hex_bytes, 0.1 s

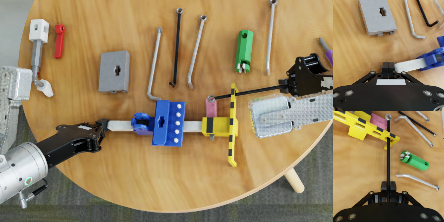R -23 688 252, -58 72 37, -6 -49 87, 5. L -323 700 219, 42 73 54, 90 -28 -33, 0. Camera 715, -28 91 31, 96 29 0

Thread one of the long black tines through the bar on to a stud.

81C80180D7FA80A805FFF800800800800800800FFF
